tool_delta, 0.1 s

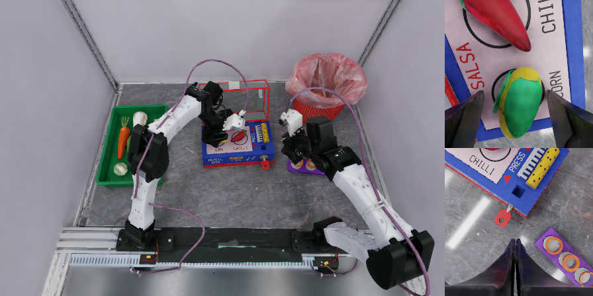R 186 759 421, -47 64 60, 79 0 62, 0. L -38 851 531, 47 88 -9, -17 -1 -98, 72. Camera 949, -2 87 49, 100 3 0

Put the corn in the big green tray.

R500500500500500500500 L499500497502499499460
